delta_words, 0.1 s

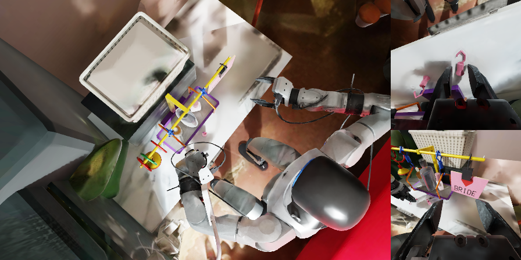R 193 977 261, -90 35 27, 29 0 96, 60. L -6 1152 59, -5 99 12, -83 3 -55, 26. Camera 1170, 0 99 14, 100 0 0

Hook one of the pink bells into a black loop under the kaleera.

R right 0 open 1 L left 1 down 5 near 2 tipnear 1 close 3
